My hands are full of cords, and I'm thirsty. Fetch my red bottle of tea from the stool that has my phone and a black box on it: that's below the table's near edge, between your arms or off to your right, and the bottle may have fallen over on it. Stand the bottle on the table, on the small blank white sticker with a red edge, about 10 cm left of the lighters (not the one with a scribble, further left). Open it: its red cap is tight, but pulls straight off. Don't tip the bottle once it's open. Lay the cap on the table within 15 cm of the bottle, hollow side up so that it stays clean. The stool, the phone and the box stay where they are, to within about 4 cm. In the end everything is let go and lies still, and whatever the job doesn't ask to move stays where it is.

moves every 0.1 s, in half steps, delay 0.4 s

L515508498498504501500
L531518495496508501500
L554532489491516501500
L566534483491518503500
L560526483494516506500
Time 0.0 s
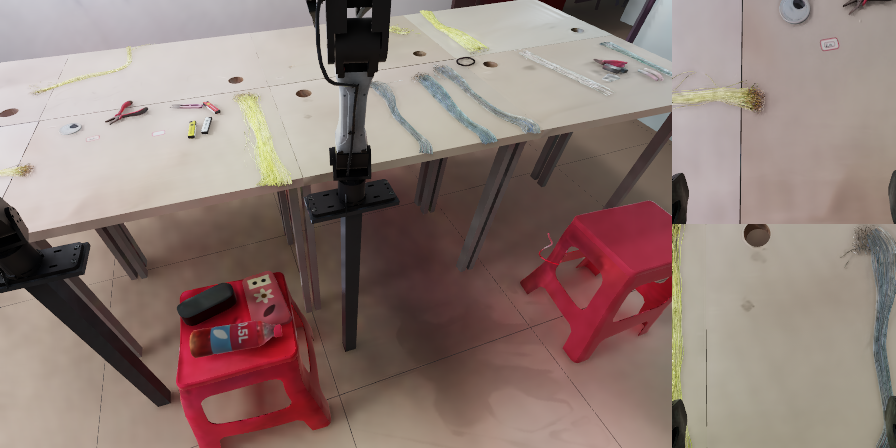C547 R496581485487587548595496532099 L310579429488588546595497531098

L558528482494516506500
L558532482493516508500
L565540480491518508500
L542526486496512505500
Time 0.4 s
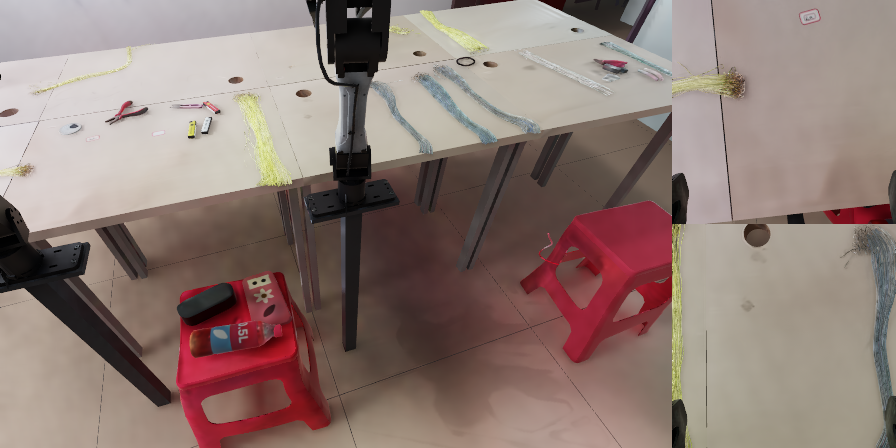C547 R496581485487587548595496532099 L321585428494591540598498519098

L540526485496510505500
L545530484496512505500
L563540479494518506500
L545528484496512505500
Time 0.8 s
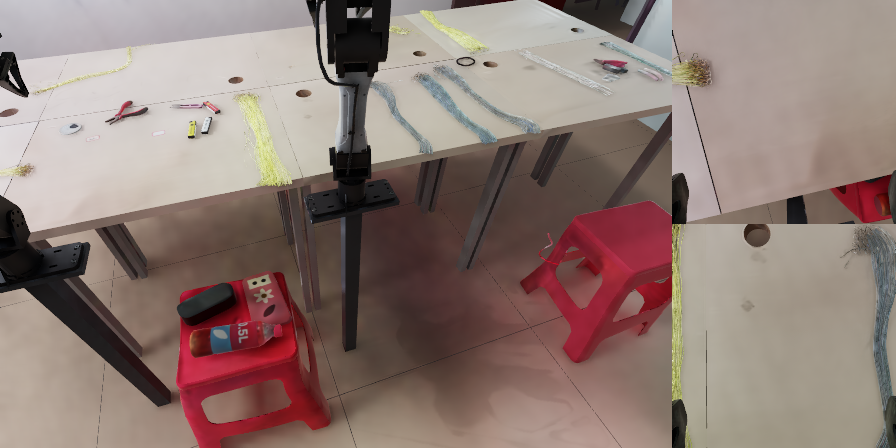C547 R496581485487587548595496532099 L332592425497594534600501505098

L540526485496510505500
L545530484496510505500
L560542476494516505500
L543530482497510503500
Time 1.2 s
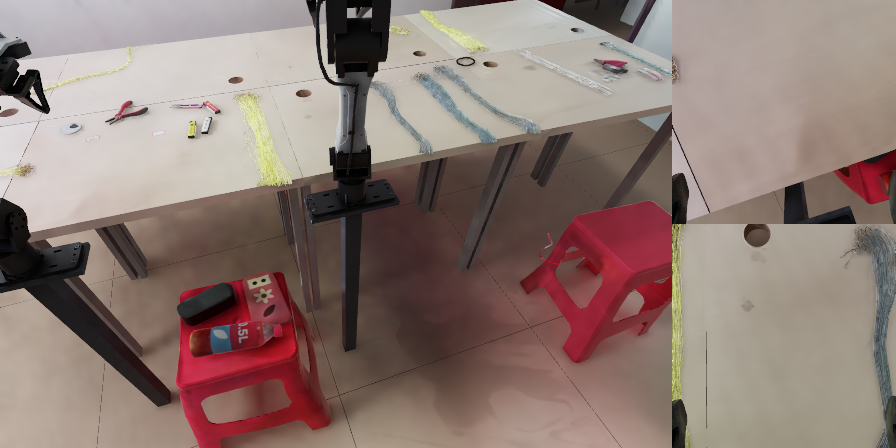C547 R496581485487587548595496532099 L341598422499595530600503493098

L539530483499510504500
L543532482499512504500
L558542474496518505500
L541530481497510503500
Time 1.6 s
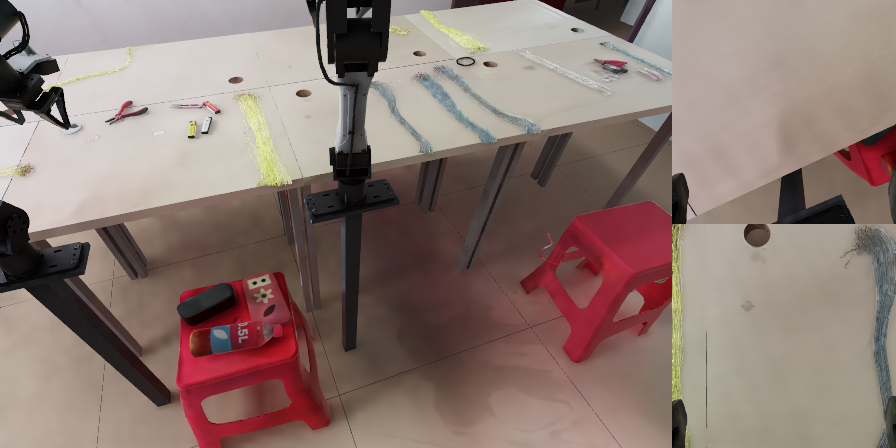C547 R496581485487587548595496532099 L350605418500597525598504482098

L541530483499508504500
L543536482496510505500
L556548473494516506500
L541538481494510505500
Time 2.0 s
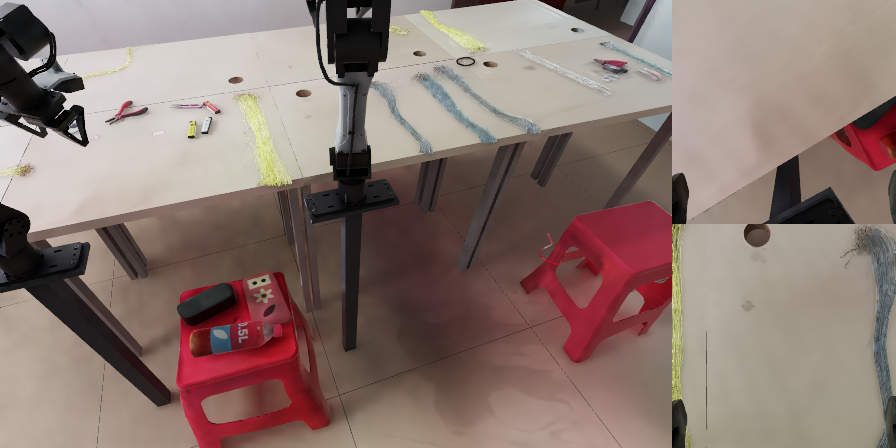C547 R496581485487587548595496532099 L359610414502598521595505470098

L539538483496510505500
L544540480498512506500
L556550469496516507500
L540540479496510505500
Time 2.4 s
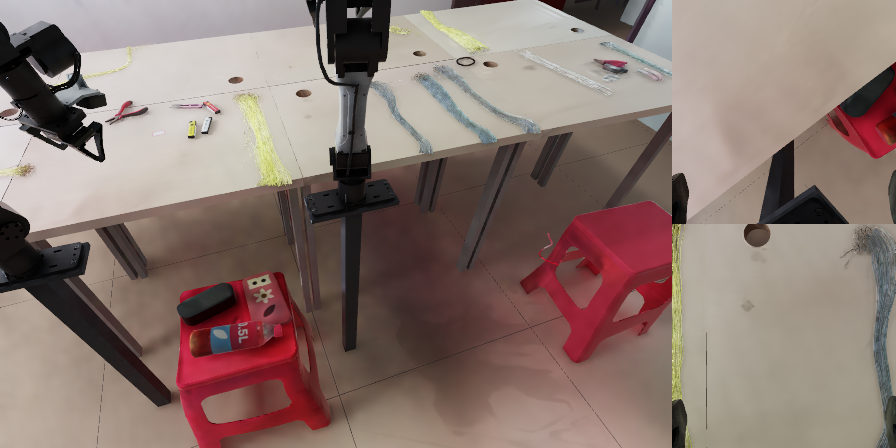C547 R496581485487587548595496532099 L368617410502598517592505460098

L539538481497508503500
L544542478499510504500
L554552466496516505500
L539542474496512505500
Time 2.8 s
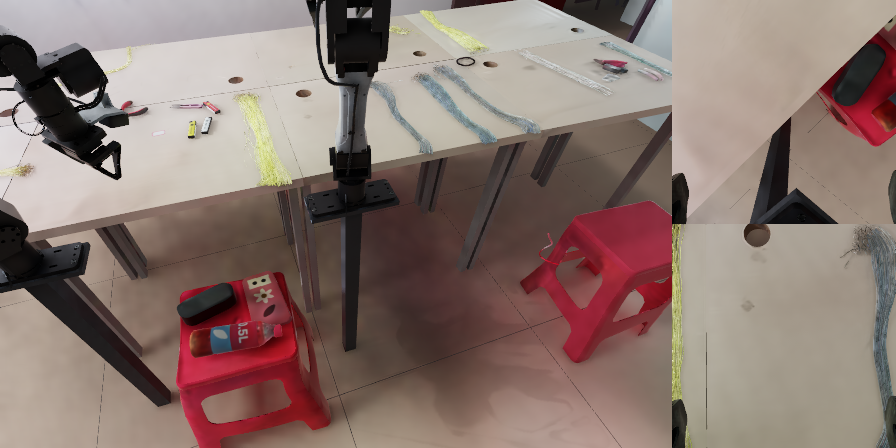C547 R496581485487587548595496532099 L376623406501599514586506450098

L539542476497510503500
L544544474497512503500
L552556461494516505500
L538544470496512505500
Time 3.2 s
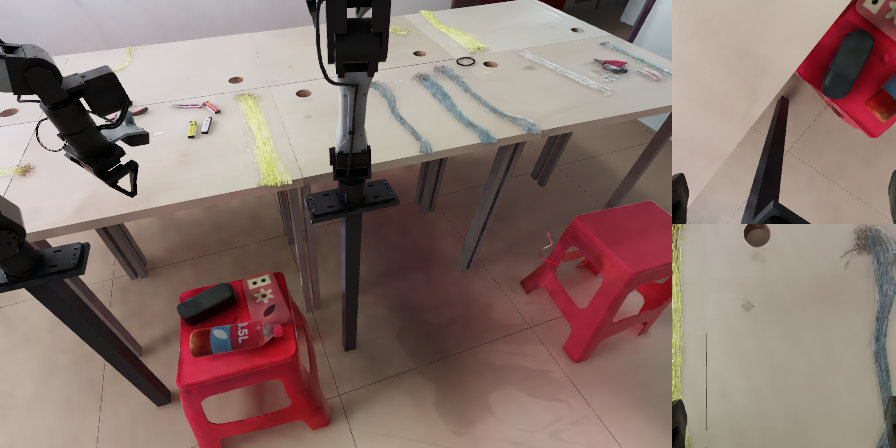C547 R496581485487587548595496532099 L384630401500599511581507442098

L538544472497510503500
L543546469498512501500
L548560460495516503500
L535548469495512503500
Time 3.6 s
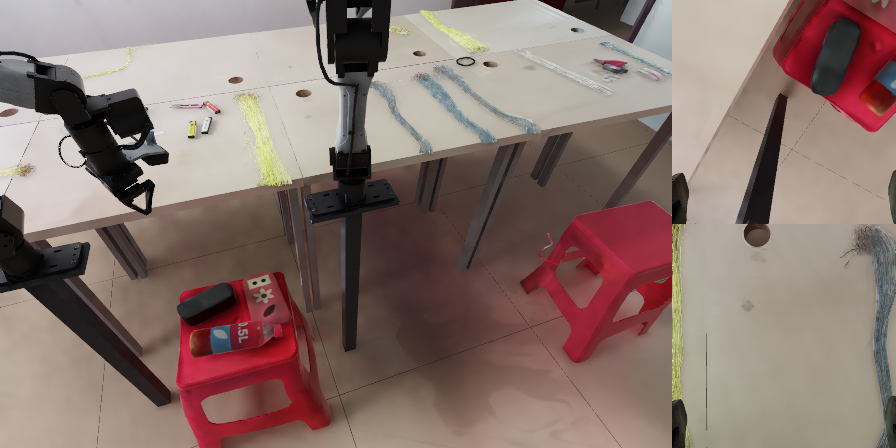C547 R496581485487587548595496532099 L391637397498600509575508434098

L534548471495512503500
L539550468496512501500
L546562460495518503500
L535548469495512503500
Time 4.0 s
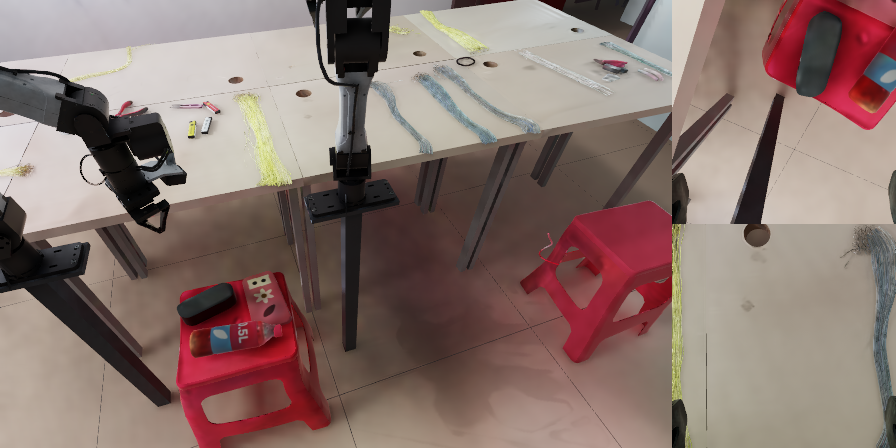C547 R496581485487587548595496532099 L398645392498600508569507428098

L536548471496512501500
L540550471496514499500
L549562463496518501500
L540546471498514499500
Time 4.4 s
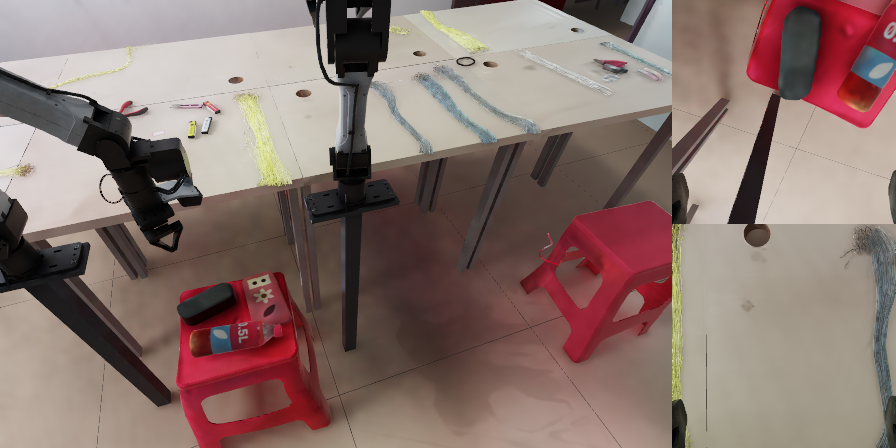C547 R496581485487587548595496532099 L404654387497600506562507421098

L546544472499514498500
L550548473497516495500
L554562466497520497500
L540550472496516499500
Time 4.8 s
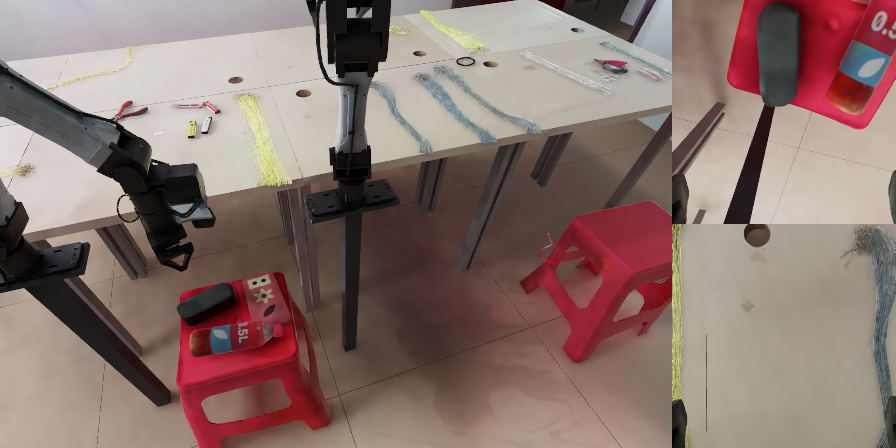C547 R496581485487587548595496532099 L409663382495600505555506417098

L540550472497518497500
L544552472497520497500
L548566465497522497500
L536554471498518499500
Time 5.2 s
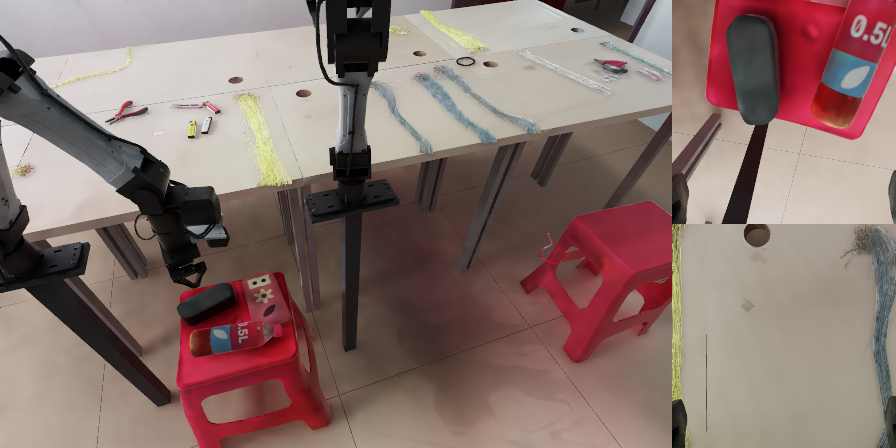C547 R496581485487587548595496532099 L415672377496600504548505413098

L534554471497518497500
L536554471497518497500
L538560470497520497500
L532554472498518499500
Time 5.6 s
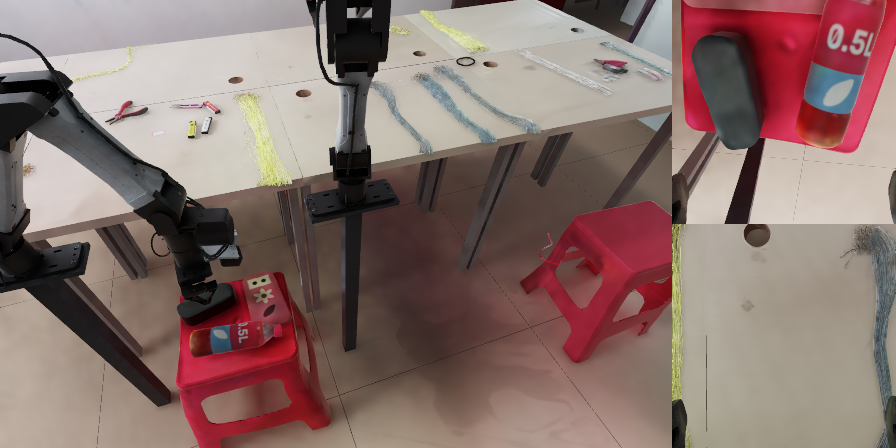C547 R496581485487587548595496532099 L421681373497600503540504409098

L524544476498516499500
L520536481498512499500
L516534482498512499500
L512530483498510501500
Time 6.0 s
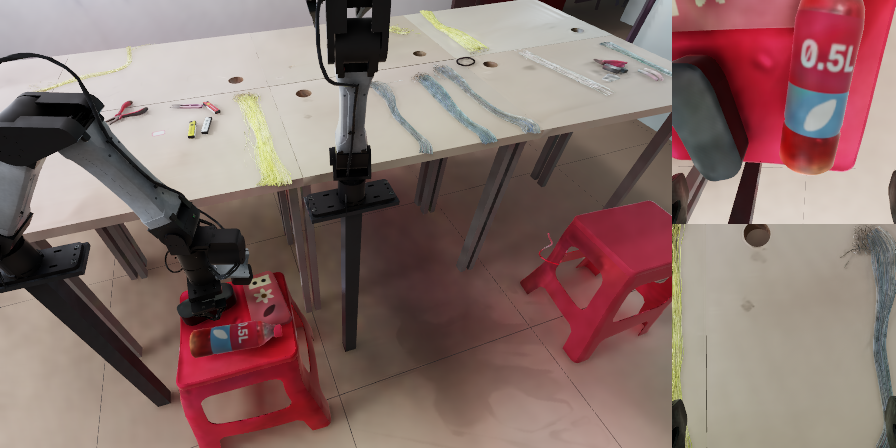C547 R496581485487587548595496532099 L426690369499600503533503405098

L507526485498510501500
L506524487498508501500
L504520489499506502500
L504520489499506504500
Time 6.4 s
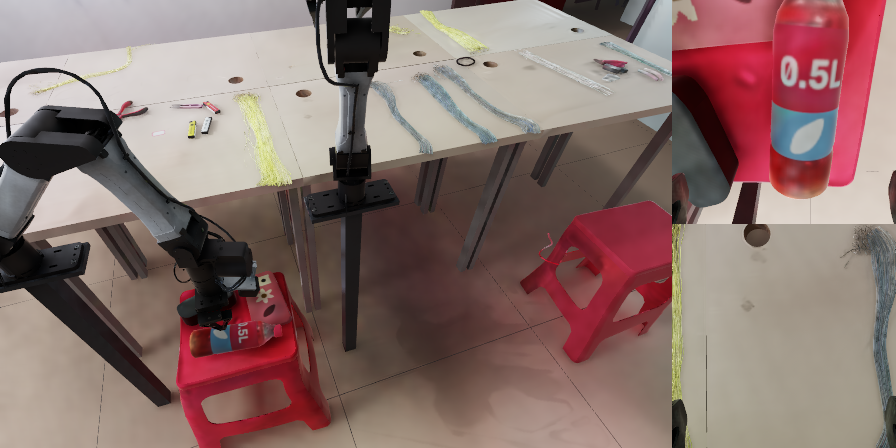C547 R496581485487587548595496532099 L429694367500600502528502404098

L502522486499508504500
L502520488499508504500
L497518491499506504500
L494512492
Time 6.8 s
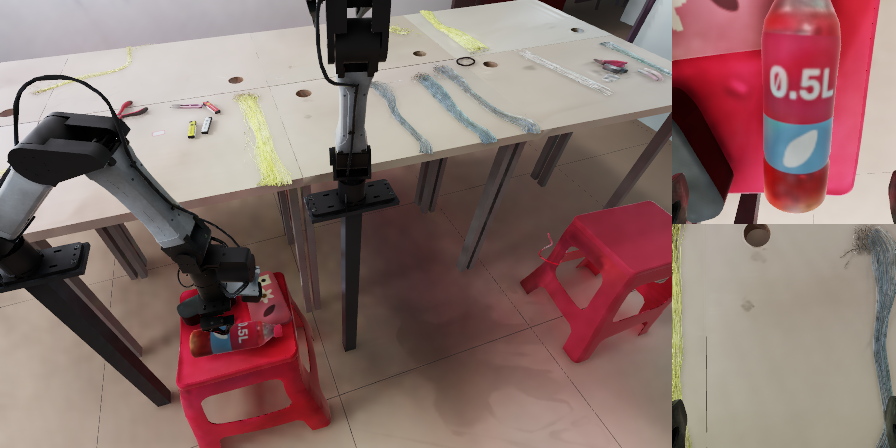C547 R496581485487587548595496532099 L430697366501600502526502403098

L495510494
L495508494
L495508494
L493508496
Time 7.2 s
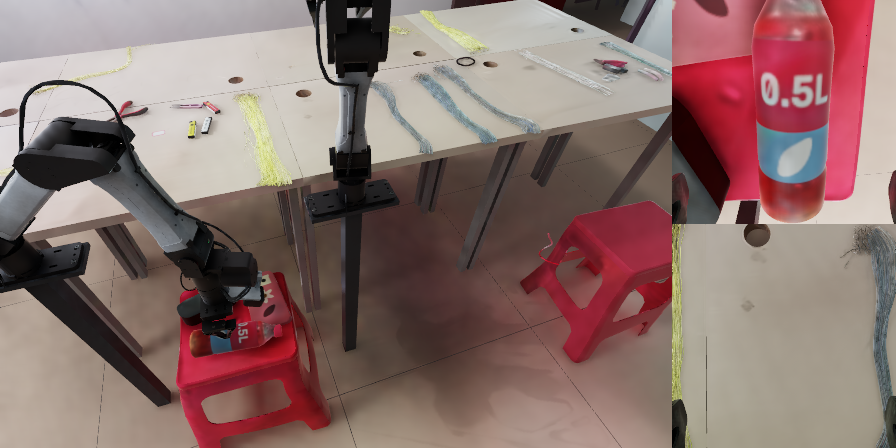C547 R496581485487587548595496532099 L431698365501600502524501403098

L495506496
L494502498
hold
hold
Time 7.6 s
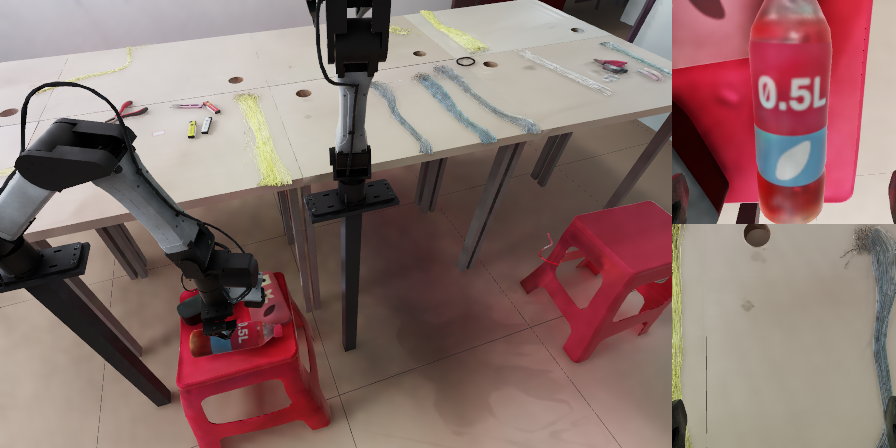C547 R496581485487587548595496532099 L432699365501600501523501403098

hold
L498512499
L501524498
L501550496
L501570496500498500500
L504584495
L507586496500496494500
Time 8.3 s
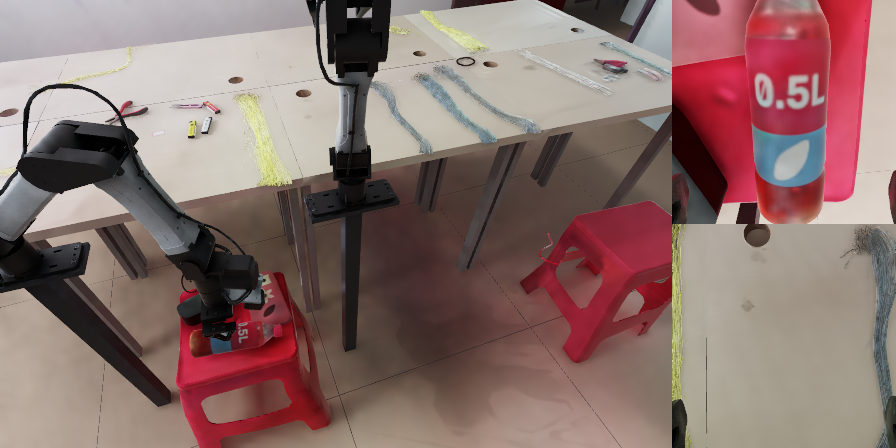C547 R496581485487587548595496532099 L431701364500600501522501403098

L513576498500496492500
L515566498499496491500
L519550500499496491500
L519538500500496492500
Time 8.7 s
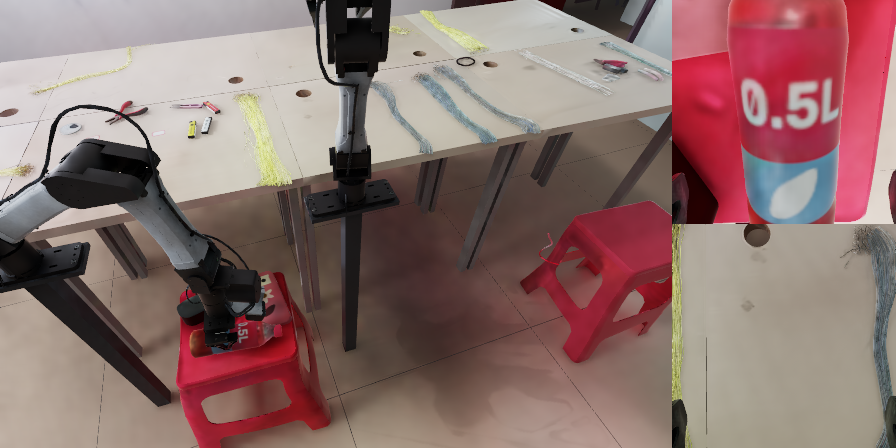C547 R496581485487587548595496532099 L429714364496600501522502402098

L515524500500496494500
L512514502500496494500
L508506500499496496460
L506504502501496496460
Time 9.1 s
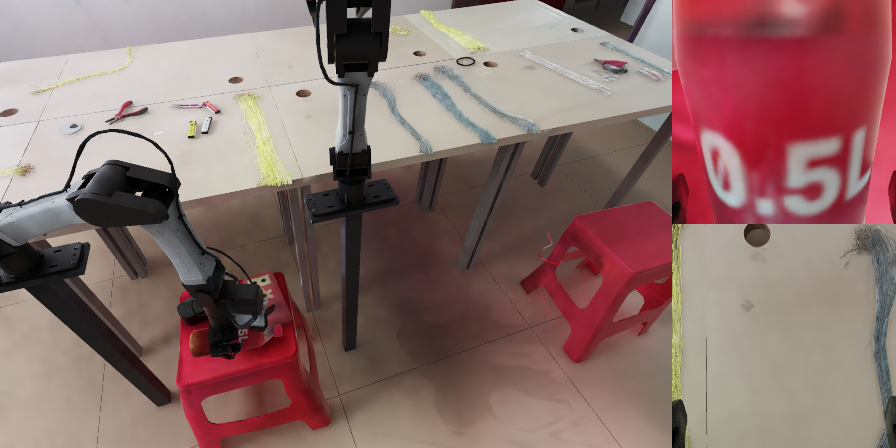C547 R496581485487587548595496532099 L429723363498600501521502402098

L504504501501496496460
L504504501501496498460
L501504502501496498460
L501504502501496498460
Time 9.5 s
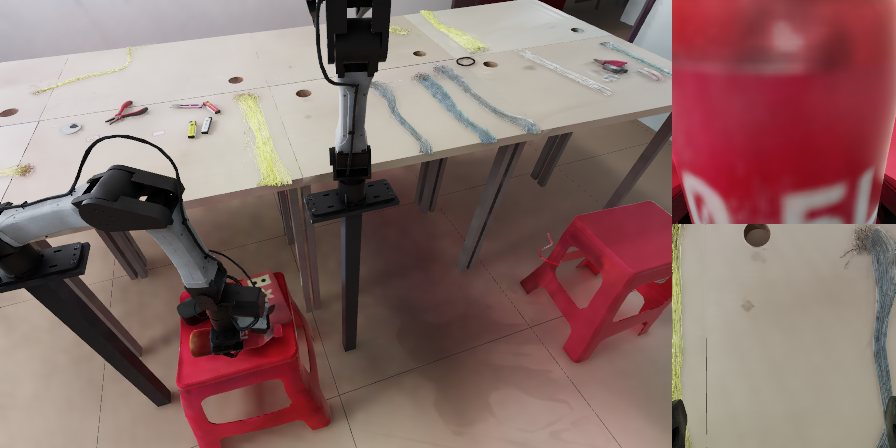C547 R496581485487587548595496532099 L430725363499600501521501402061

L501504502501496498460
L501504502
L501504502
hold
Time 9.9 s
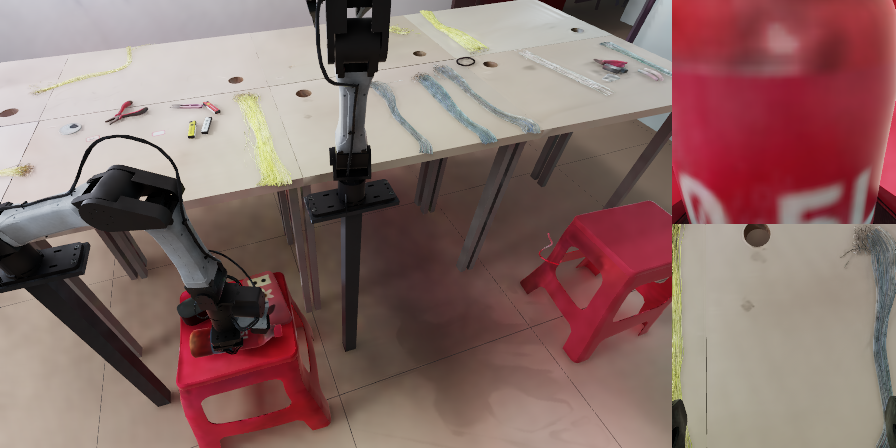C547 R496581485487587548595496532098 L430725363499600501521501402060

hold
L502492501
L502480499
L504458495
L504434493
L507416490
L518398489
L530404490500504494490
L531418493500504494490
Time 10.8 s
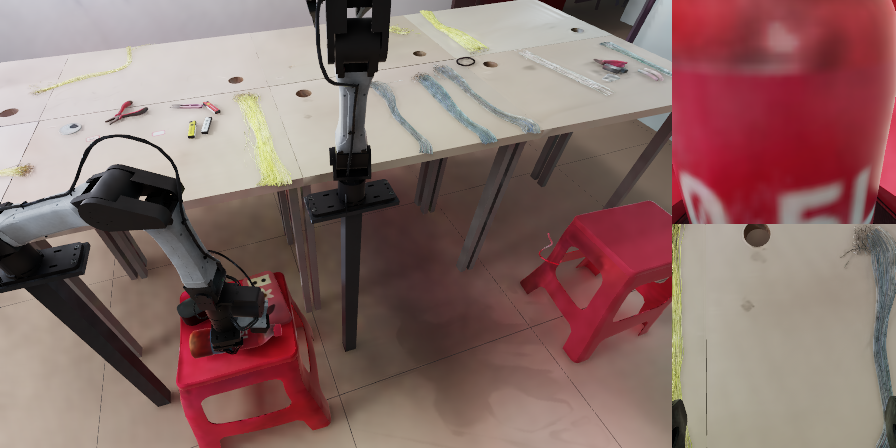C547 R496581485487587548595496532098 L429724363499600501524501403060

L520440496
L507454496
L505458497501506502490
L509458497500508500490
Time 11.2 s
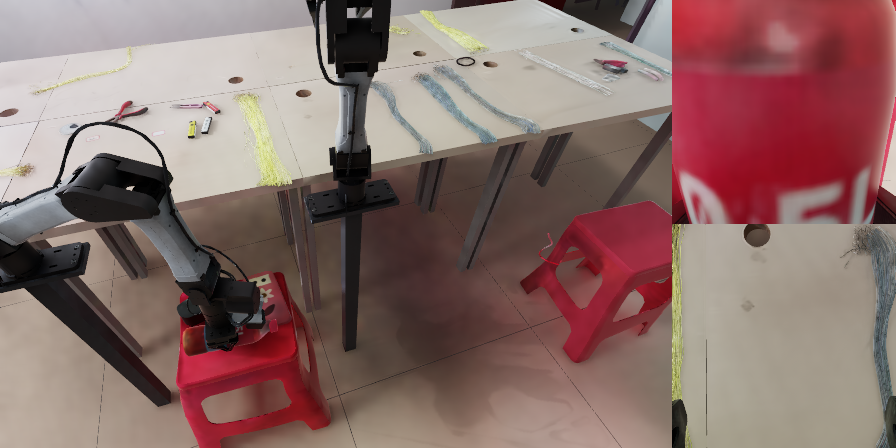C547 R496581485487587548595496532098 L430716362500600501526500403060

L513458498501508498490
L513458498501508498490
L515460498501506498490
L518468497501506496490
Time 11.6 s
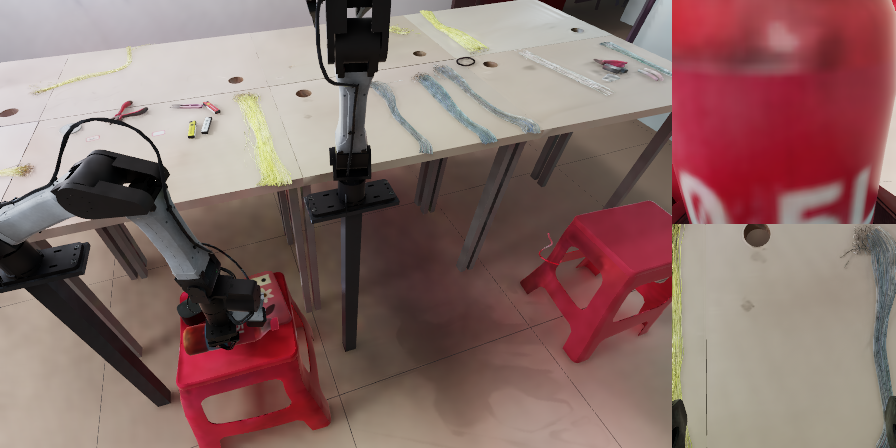C547 R496581485487587548595496532098 L429716362499600501527501404060

L513480500
L504494501
L497502503
L497502503
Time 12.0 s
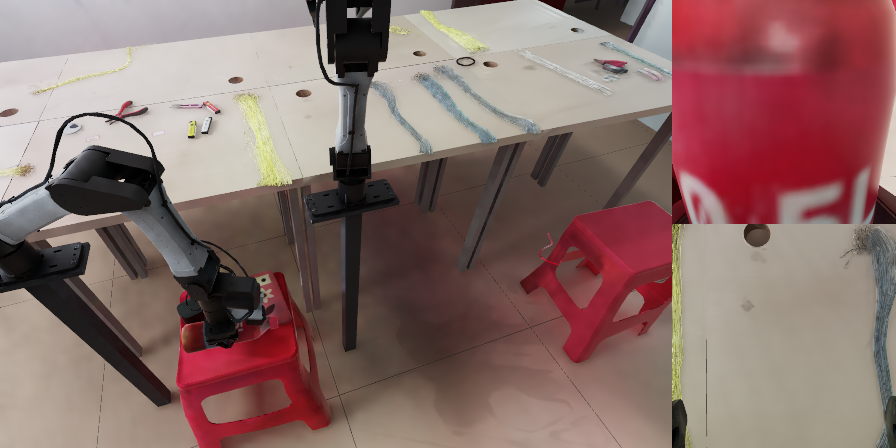C547 R496581485487587548595496532098 L430711361499600501525501403060

L497502503
L499502502
hold
hold
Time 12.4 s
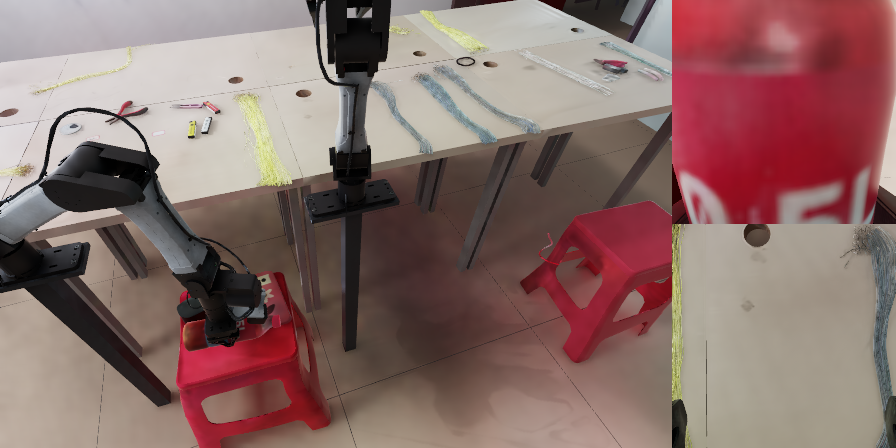C547 R496581485487587548595496532098 L431710361500600501524501403060

hold
L502486507499498498490
L504472516499498496490
L506444527500496492490
L518422537500494485490
L523420541501494484490
L521420542503494482490
L512424541503494484490
L504422541502494486490
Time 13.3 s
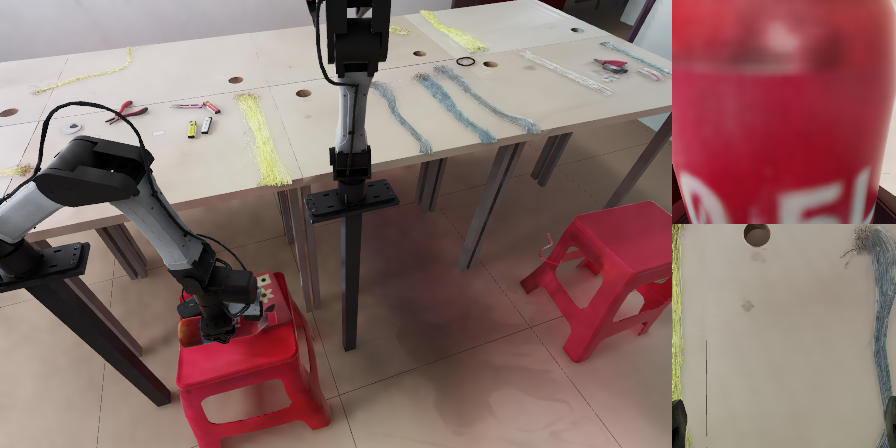C547 R496581485487587548595496532098 L429705363501600501524501403060

L508442534502496488490
L512440535502496486490
L512436537502496486490
L506424542503494484490
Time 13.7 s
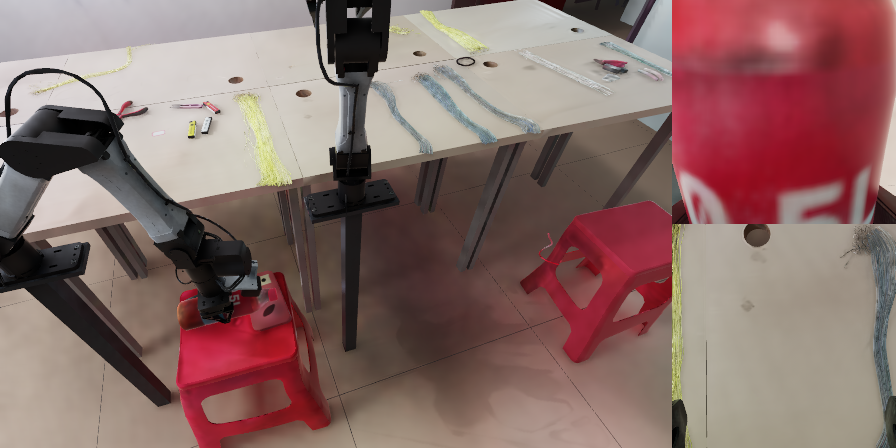C547 R496581485487587548595496532098 L431692369509600502528500404060

L510436535502496486490
L514434536503496482490
L510434535503496482490
L504424541503494482490
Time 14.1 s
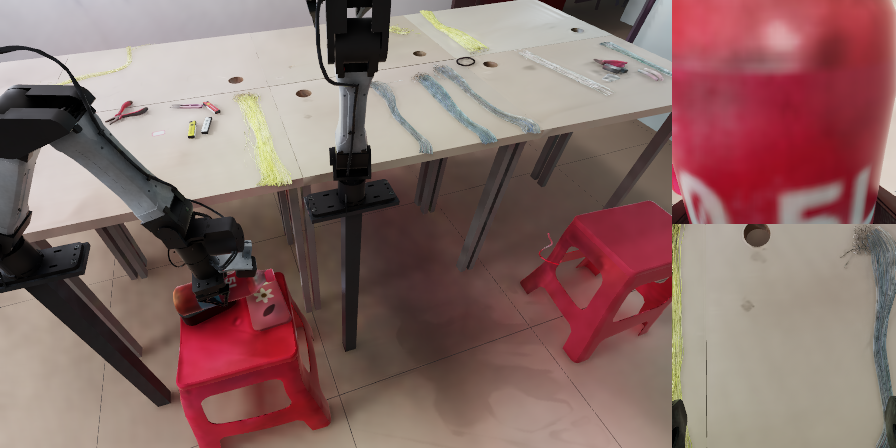C547 R496581485487587548595496532098 L430682375514599504530499405060

L510438535503496484490
R498500501 L516434536503496482490
R496502501501498502500 L514432538504496480490
R493502502 L507422544504494480490
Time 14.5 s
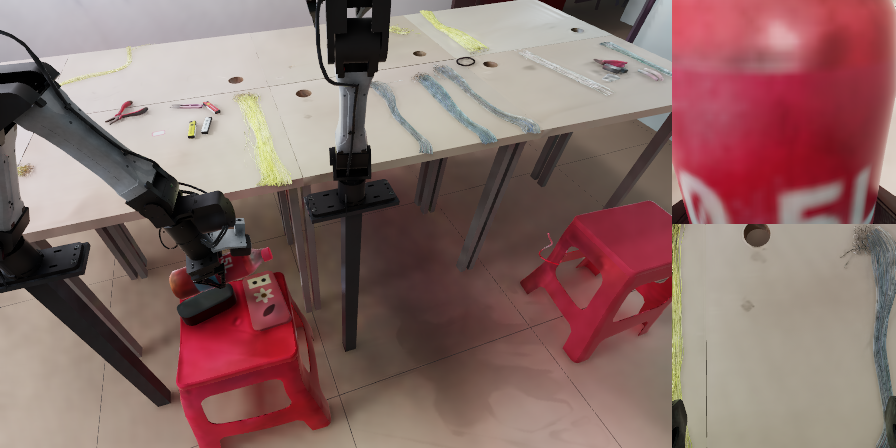C547 R496581485487587548595496532098 L430672380521598505533498406060

R493502502 L512434537503496482490
R482504503505494506500 L514432536505496478490
R471508506508490509500 L512432537503496478490
R461510505509486513500 L507422544503494476490
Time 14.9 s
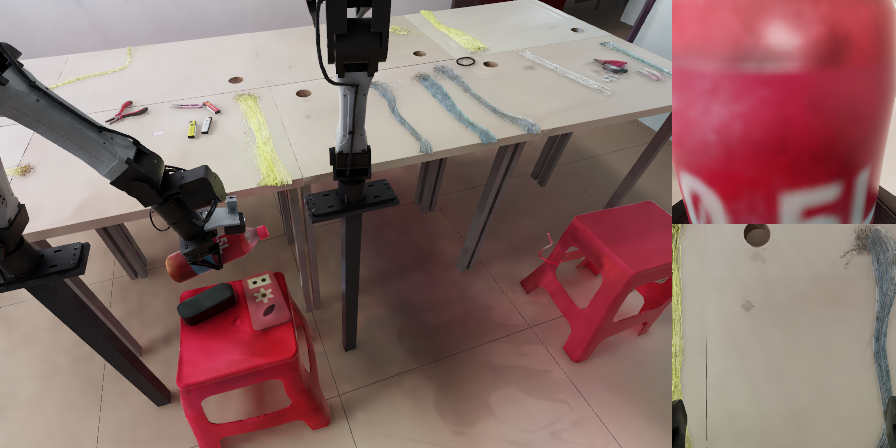C547 R496581485487587547595496532098 L430661385527596508536498407060

R465500506511488512500 L514432538503496478490
R455500509514486517500 L516430538503498476490
R445504510517482520500 L511430539504498474490
R434510511518478524500 L508420549504496472490
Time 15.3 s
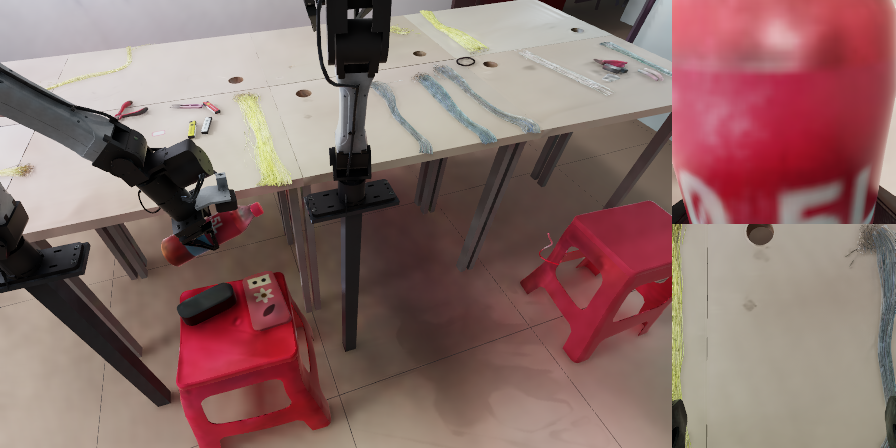C547 R494584485485587547594498534098 L429652391534593511539497408060

R446500511514482521500 L513432540504498474490
R443498514516482522500 L514430542504498472490
R437498516518480524500 L513430546505498470490
R428508511519476527500 L508418557506498466490
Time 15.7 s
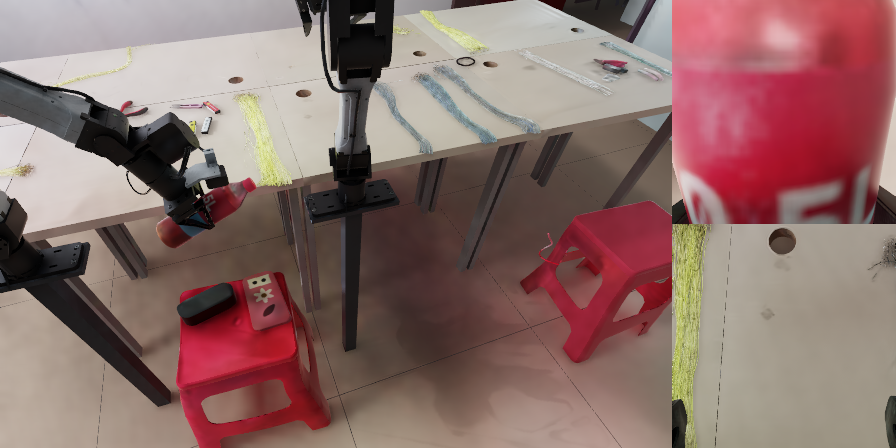C547 R488587486477584549591502541098 L426642397540590515542496409060

R442498512516480522500 L513428546507498469490
R442494513518480524500 L514430548510500467490
R437492516520478525500 L511434552510502467490
R428502511519474527500 L507426565512500462490
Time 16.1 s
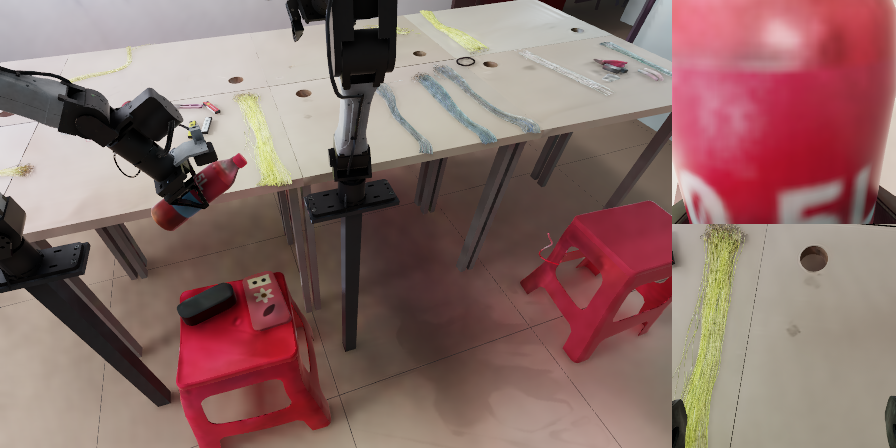C547 R480591487466579550587507549098 L424634404547586518546494411060

R441496509516480524500 L514430557512500466490
R440490511516480524500 L519428560516502461490
R436488512517478526500 L519426567519502460490
R428496511518472529500 L513420579522502455490
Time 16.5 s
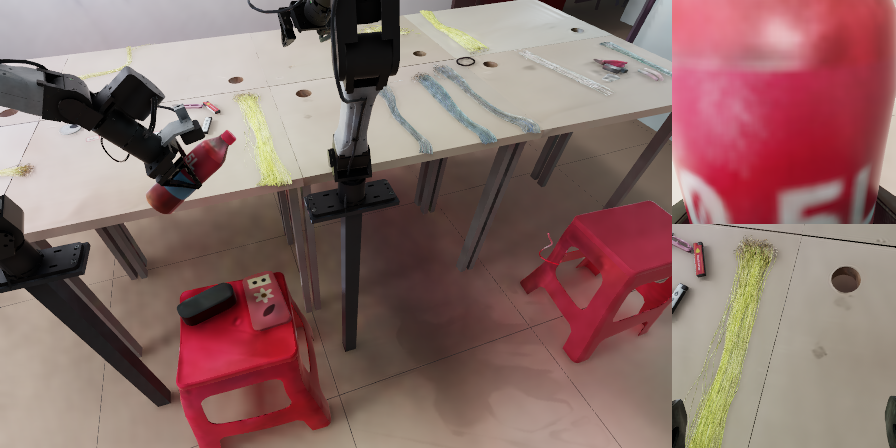C547 R472594488454573550581511557098 L419628411552582522549492413060

R441494507516478524500 L518424570521502460490
R441492509516478524500 L520424571526504458490
R436492512516476524500 L517424574527506458490
R428502509515472526500 L509422586531504455490
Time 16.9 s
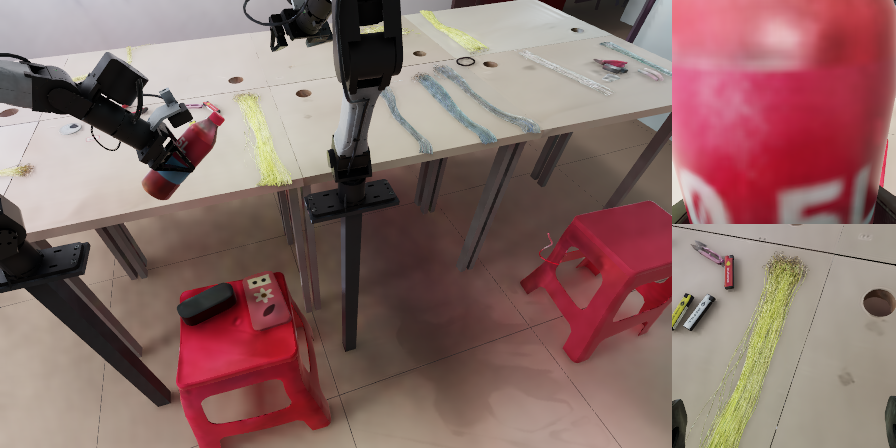C547 R464596489444567549574515565098 L415624420557577527553490415060

R443502508510478522500 L512424577529504461490
R441502509512476522500 L512422577531506459490
R436498510513474525500 L509422580534508458490
R426504509515470526500 L500426590536506457490
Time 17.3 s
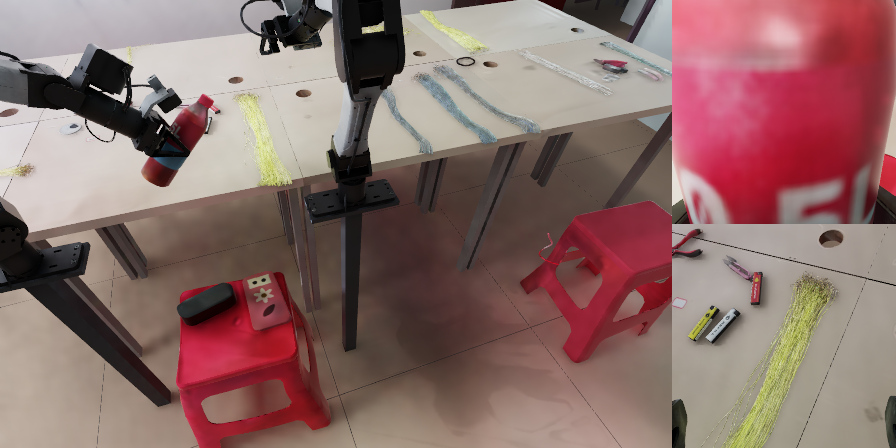C547 R456598490434559546566517573098 L410621429563571533555489418060

R442500505510476522500 L506434577534506464490
R443496503512476522500 L506438577536508465490
R440492505514474523500 L501440580536510465490
R430502504513468525500 L489440591536508463490
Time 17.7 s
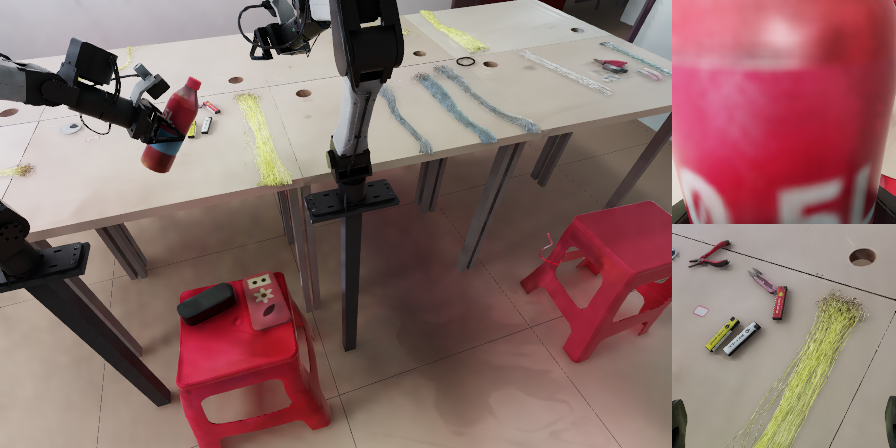C547 R448601491425552541557519580098 L405618439568561540558488419060

R443504501511474520500 L493442577535508469490
R444502500511474520500 L492438573539510468490
R442496499514472523500 L490436572541512469490
R433502500513468525500 L481440582542512467490
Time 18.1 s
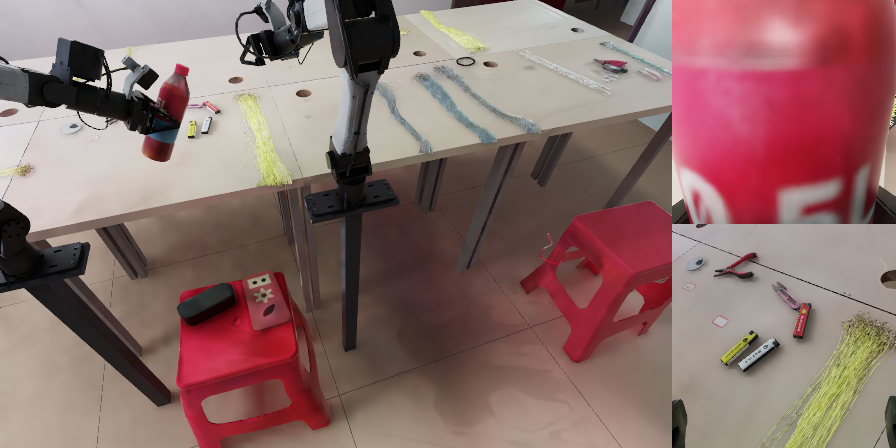C547 R440603492417544535547520586098 L400617449571553546560488421060

R448504499509474519500 L485442571540510472490
R447502496511474520500 L483440570542510473490
R443496495513472521500 L480434571544512472490
R434502497512466522500 L469434580545512470490
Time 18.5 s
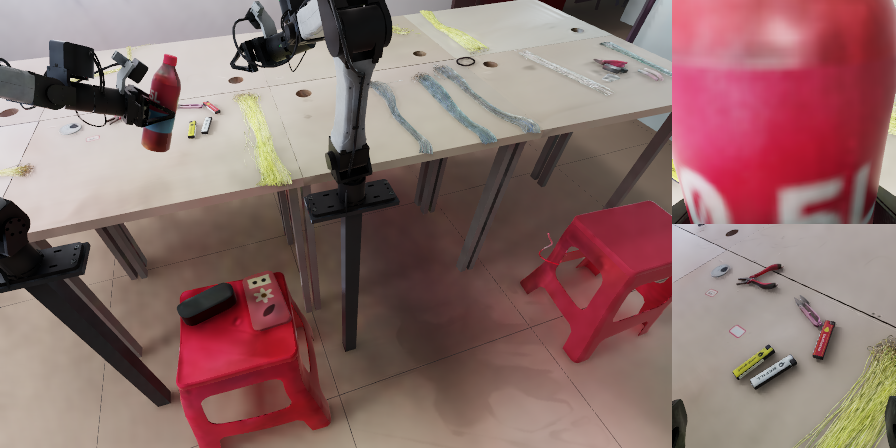C547 R432606493411536527535519592098 L394617459574543551561487422060

R449500497509472517500 L475436568541510475490
R448490501513472521500 L475428570543510476490
R443480503516470522500 L475420574549512475490
R432486504518466524500 L465424586550512473490
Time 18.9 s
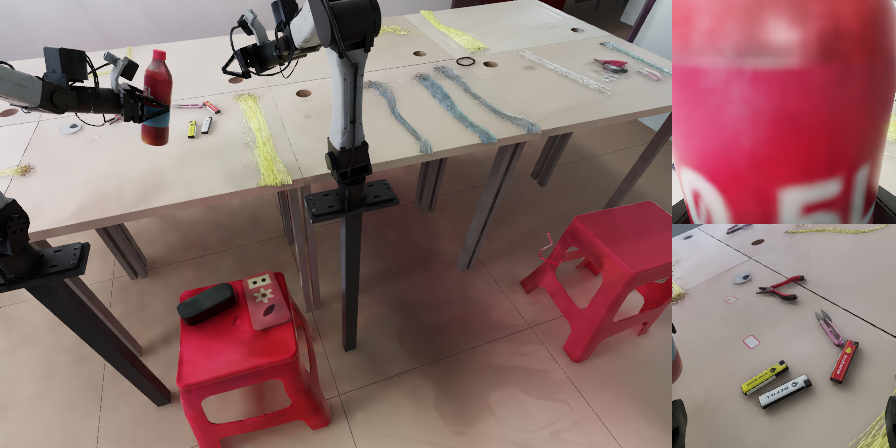C547 R425610493406530517523519595098 L387619467576535555562486423060

R448490499513472519500 L469430568546510481490
R445494496513470521500 L467440561543510482490
R438492498516466522500 L467446559545512482490
R435496501514466521500 L469450560545512484490
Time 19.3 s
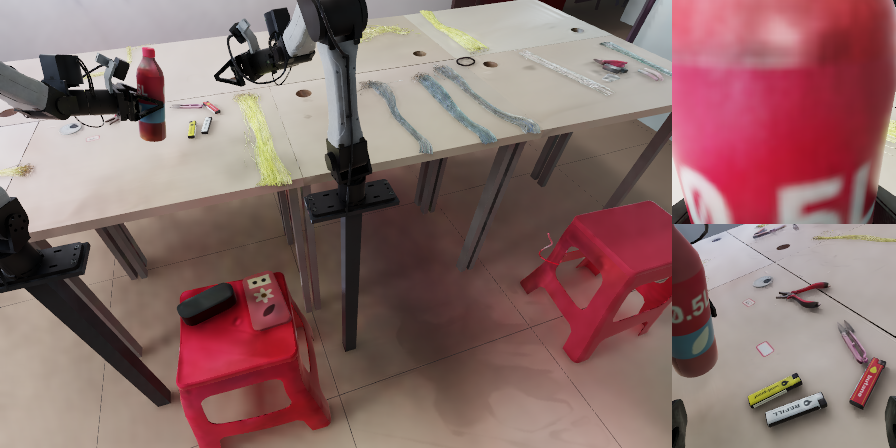C547 R417613494403523507511517598098 L381619477577525558563486423060

R429506499514462521500 L468470551541508488490
R426510496516458524500 L474480536541508489490
R439504496513464521500 L488472526540510493490
R438512490513464519500 L497478518537512495490
